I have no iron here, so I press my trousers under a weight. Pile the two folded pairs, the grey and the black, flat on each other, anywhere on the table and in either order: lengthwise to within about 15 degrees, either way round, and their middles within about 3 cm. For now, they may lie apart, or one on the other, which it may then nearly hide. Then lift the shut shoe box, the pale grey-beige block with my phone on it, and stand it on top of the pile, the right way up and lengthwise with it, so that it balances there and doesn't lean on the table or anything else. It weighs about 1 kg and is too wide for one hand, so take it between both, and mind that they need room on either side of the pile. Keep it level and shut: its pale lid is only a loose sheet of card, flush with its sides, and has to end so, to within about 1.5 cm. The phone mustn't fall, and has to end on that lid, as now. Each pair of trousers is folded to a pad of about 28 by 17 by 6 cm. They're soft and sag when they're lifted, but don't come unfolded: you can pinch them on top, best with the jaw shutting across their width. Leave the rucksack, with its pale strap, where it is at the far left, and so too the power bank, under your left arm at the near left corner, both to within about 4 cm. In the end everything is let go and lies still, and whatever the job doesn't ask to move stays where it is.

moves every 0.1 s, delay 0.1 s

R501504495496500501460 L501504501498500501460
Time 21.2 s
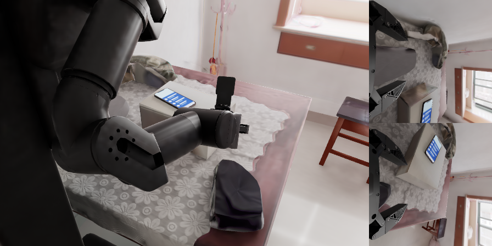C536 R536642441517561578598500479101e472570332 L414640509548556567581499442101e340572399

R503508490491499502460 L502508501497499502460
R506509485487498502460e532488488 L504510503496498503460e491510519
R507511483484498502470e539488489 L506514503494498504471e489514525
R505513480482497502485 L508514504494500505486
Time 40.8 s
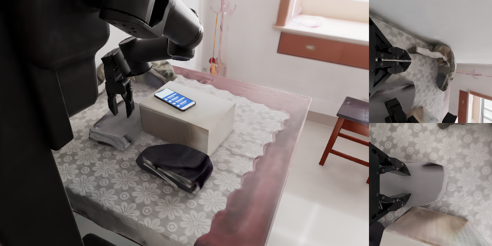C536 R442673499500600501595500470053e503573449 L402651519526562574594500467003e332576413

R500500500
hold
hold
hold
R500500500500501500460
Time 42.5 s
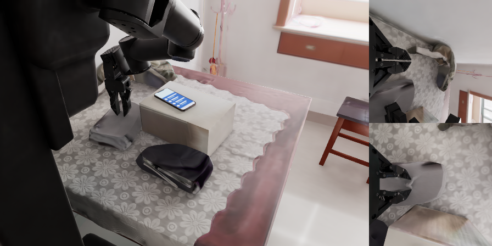C536 R442670498500600499595500469027e504573449 L402651519526562574594500467003e332576413

R500493502501500500475
R500492503501500500475
R500490503
R498481501
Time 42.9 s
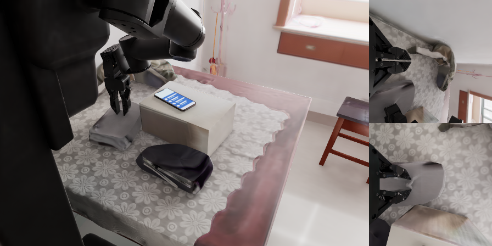C536 R442668498500600500595500469026e505573449 L402651519526562574594500467003e332576413

R495473498501499500490
R488459492501495501490
R485449486501493501490
R485443485501492501490
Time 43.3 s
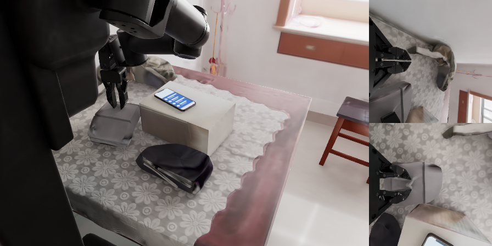C536 R438652492501600499597498476026e509568450 L402651519526562574594500467003e332576413

R486442485501491501490e515465515
R492464494502494501490e510470514
R501486504503497499490
R503499503
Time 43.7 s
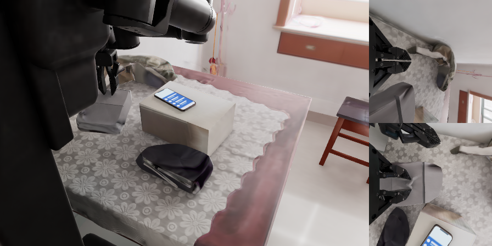C536 R435640489500600500598500482026e512562453 L402651519526562574594500467003e332576413

R500498502
R500498501
R500498501
R500498501
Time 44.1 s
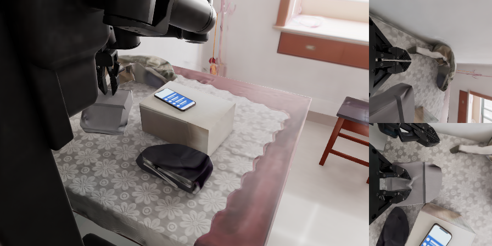C536 R436640489500600500598500482026e512562453 L402651519526562574594500467003e332576413

R500499501
hold
hold
hold
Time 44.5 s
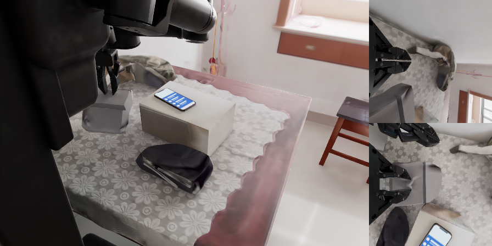C536 R436640489500600500598500482026e513562453 L402651519526562574594500467003e332576413

hold
hold
hold
hold
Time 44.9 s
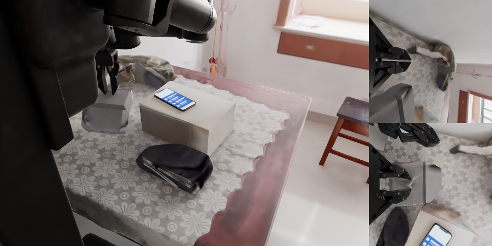C536 R436640489500600500598500482026e513562453 L402651519526562574594500467003e332576413

hold
hold
hold
hold
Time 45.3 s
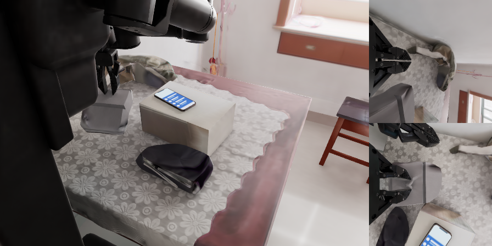C536 R436640489500600500598500482026e513562453 L402651519526562574594500467003e332576413

hold
hold
hold
hold
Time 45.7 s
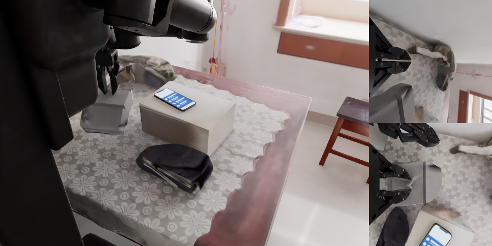C536 R436640489500600500598500482026e513562453 L402651519526562574594500467003e332576413

hold
hold
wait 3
R501499496500495500490
R503499492500491500490
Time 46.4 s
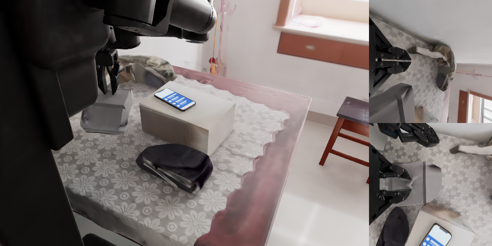C536 R435640488500600500599500485026e513560453 L402651519526562574594500467003e332576413

R506499488500486500490e508478507
R507500485500483500490e508473509
R511499486501481498490
R511499485500482498490
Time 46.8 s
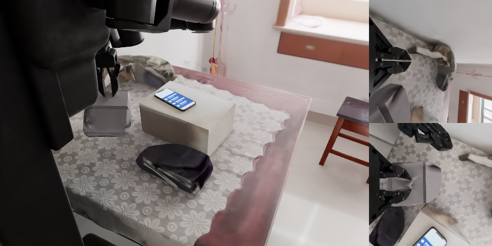C536 R437639483499600500600501507026e515554455 L402651519526562574594500467003e332576413

R508499485500482499490
R508499485500482499490
R509500484500482499490e502484504
R508500484500481499490e502486504
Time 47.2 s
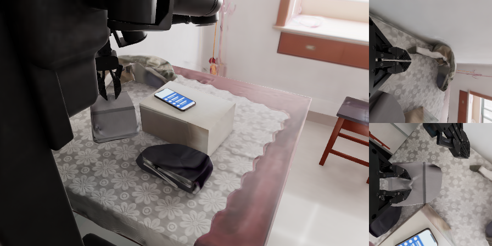C536 R440639476499600500593501536026e517549456 L402651519526562574594500467003e332576413

R512499484500481499490
R512499482500482500490
R521500479500485499490
R528501478500487499490
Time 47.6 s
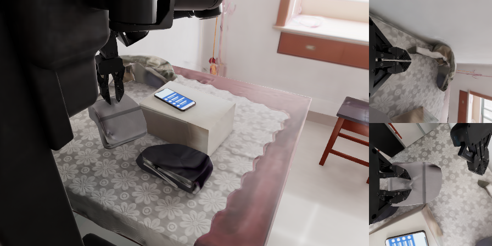C536 R446639468499600501581500558026e521546454 L402651519526562574594500467003e332576413

R528501479499489499490
R529500480499492499490
R531501480500493500490
R534501479500493500490
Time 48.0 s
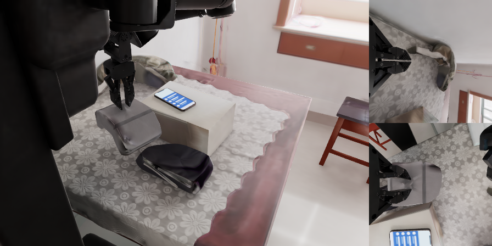C536 R458639461499600501573500568026e530544448 L402651519526562574594500467003e332576413

R533501478499494499490
R532501479499494499490
R532501479499493499490
R533501478499494500490
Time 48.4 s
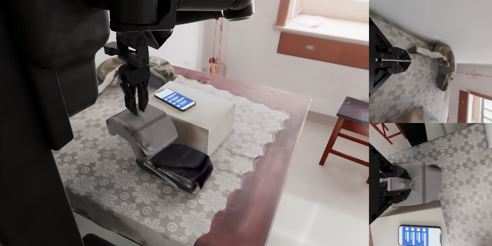C536 R469639454500600501567500574026e538543439 L402651519526562574594500467003e332576413

R533501478499494500490
R532501479499494500490
R530503479500494500490
R531505479500494500490
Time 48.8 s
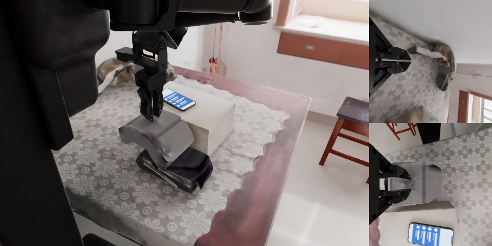C536 R483640447500600501560499580026e547541427 L402651519526562574594500467003e332576413

R530506478499494500490e515490468
R523515484499496500490e509493478
R518521490
R513521491499499499490
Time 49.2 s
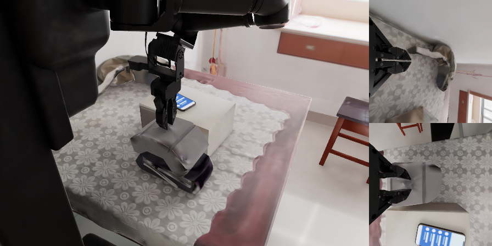C536 R493646442500600502554499584026e551540416 L402651519526562574594500467003e332576413

R510518489
R507514491498499500490
R505513494e500498501
R504512496e499498504
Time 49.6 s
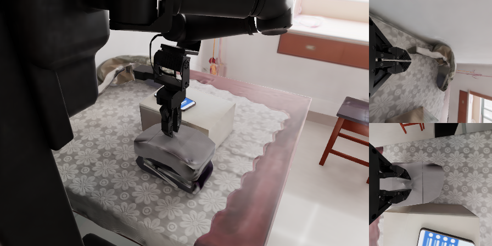C536 R495651440499600501553500585026e552542414 L402651519526562574594500467003e332576413

R504510497
R504508498
R502508498
R502508497
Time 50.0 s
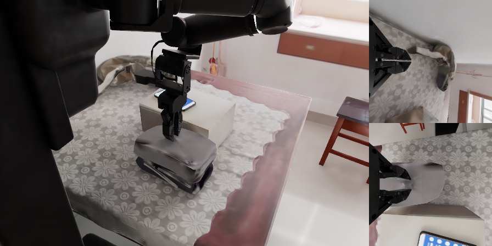C536 R496654440500600501553500585026e552542415 L402651519526562574594500467003e332576413

R502508497
R502507497
R501504497
R501502497
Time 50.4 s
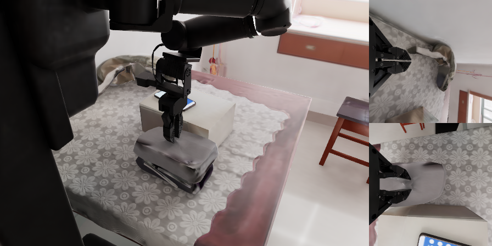C536 R496656441500600501553500585026e551542416 L402651519526562574594500467003e332576413

R501502497
R501502497
R501502497
R501501497
R501501497
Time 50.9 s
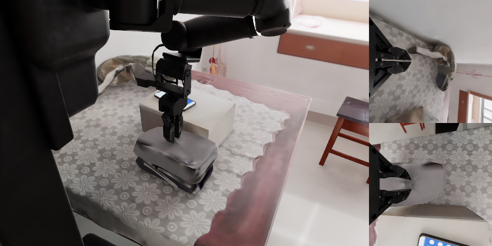C536 R496656440500600500553500585026e551543416 L402651519526562574594500467003e332576413

R501501498
hold
hold
hold
R500497499500500500540 L500499500501500499540
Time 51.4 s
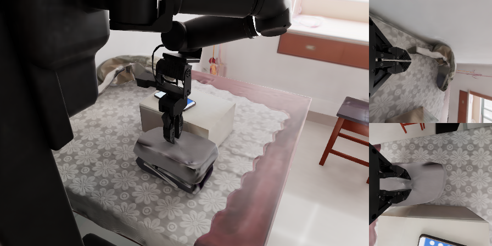C536 R496656440500600500553500585028e552542415 L402650519526562574594500467008e332576413

R500494499500499500540 L500500500501500499540
R503482504501496502540 L499502498500500500540
R506472510502494503540 L500501498500500500540
R518477519503493503531 L500500499500500500540
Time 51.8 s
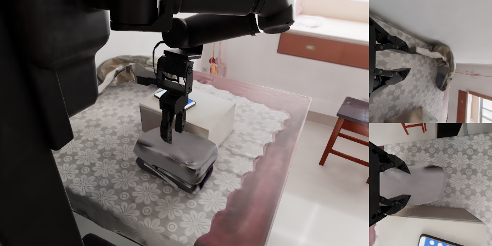C536 R497650440497600499549502587071e553538412 L401651519526561575594500467053e332576412

R525487526503492504521 L500500499500500500540
R527491524502493503509 L500500500500500500535
R528494524502493503500 L500500500500500500522
R529498526502493503500 L500500500500500500511
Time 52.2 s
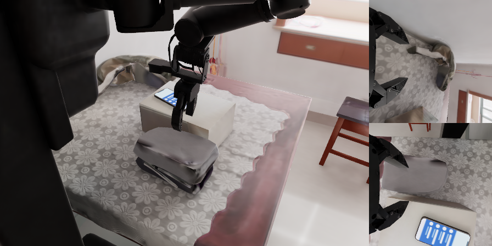C536 R508647450490600501536503593092e555529406 L401651519526561575594500467101e332576412

R530500525502494503500
R529500526502494503500
R530500526502493503500
R530500527502493503500
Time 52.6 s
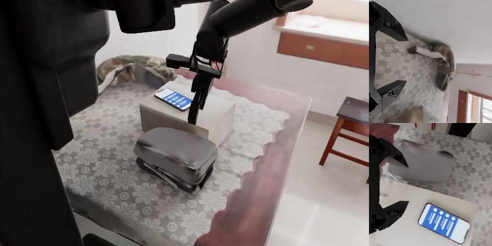C536 R518648460484599501526503597092e555526404 L401651519526561575594500467103e332576412

R530501527502493503500
R529501527502493503500
R528502525501493503500
R528502527502493503500
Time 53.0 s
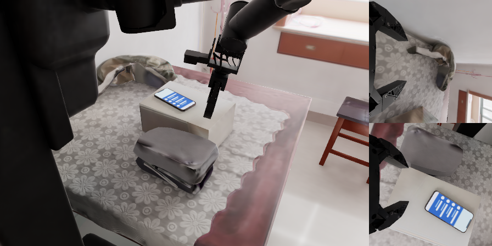C536 R530649470479598500515503599092e555527408 L401651519526561575594500467103e332576412

R528502528502493503500
R527502526502493503500
R526502526502493503500
R524503524501494503500
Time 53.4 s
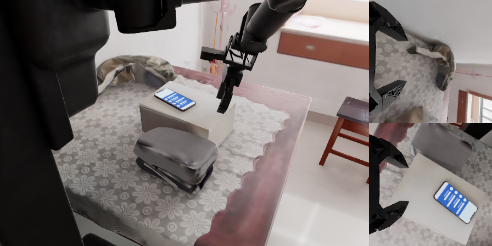C536 R540649479474597499505502600092e553531416 L401651519526561575594500467103e332576412

R520502522501495502500
R515502518501496502500
R509501512501497502500
R507501510501497501500
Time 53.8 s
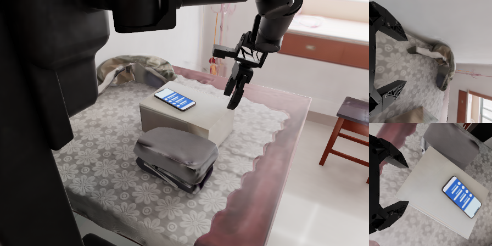C536 R546650484472596498500502600092e550536422 L401651519526561575594500467103e332576412

R506500510501497501500
R505499511
R504500509501499501500
R503499508501498501500
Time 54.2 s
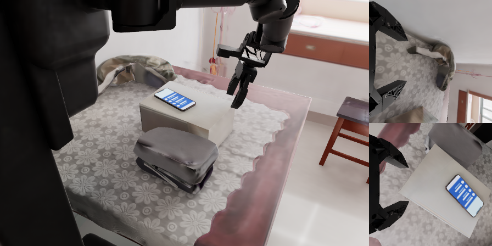C536 R549651487471596498497501600092e548540426 L401651519526561575594500467103e332576412

R503500508
R503499508501499501500
R503499508501498502500
R501499506
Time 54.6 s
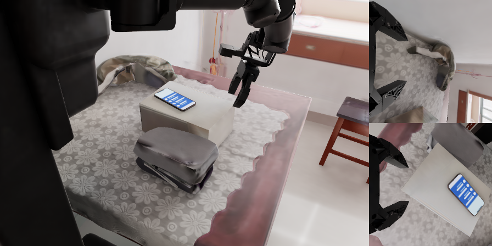C536 R551651488469595497495501600092e546542428 L401651519526561575594500467103e332576412

R499500504
R498499503
R498498504
R497498504
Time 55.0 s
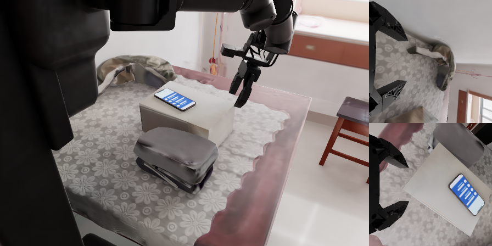C536 R551651489469595497495501600092e545544429 L401651519526561575594500467103e332576412

R497498504
R498499503
R499499502
hold
